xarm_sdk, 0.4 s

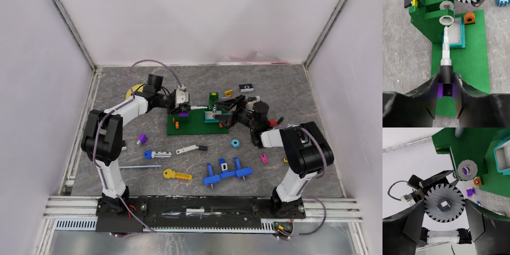R 370 -74 149, 65 74 -18, -26 0 -97, 70. L 407 59 109, 16 -86 -48, -97 -3 -26, 24. Camera -160 0 962, 48 4 -88, 2 -100 -3
right.set_servo_cartesian([370.5, -74.0, 148.8, -100.3, 11.2, -43.2])
right.set_gripper_position(683)
left.set_servo_cartesian([406.6, 58.8, 109.4, -151.7, -57.0, -112.2])
left.set_gripper_position(234)

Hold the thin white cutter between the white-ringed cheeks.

right.set_servo_cartesian([375.0, -77.0, 141.3, -99.2, 12.3, -36.8])
right.set_gripper_position(277)
left.set_servo_cartesian([406.6, 58.7, 109.4, -151.7, -57.1, -112.3])
left.set_gripper_position(5)
